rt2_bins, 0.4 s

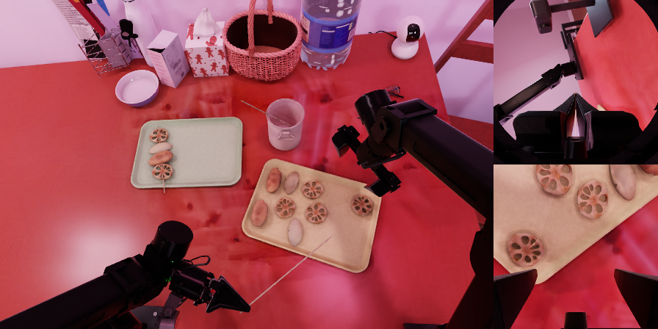R 372 -168 88, 13 15 -98, 78 59 19, 87. L 64 64 118, -32 -90 -28, 27 20 -94, 1. Camera 2 -4 778, 48 11 -87, 7 -99 -9

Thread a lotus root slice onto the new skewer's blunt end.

0 103 102 127 115 146 41 0 120 127 121 127 118 121 255
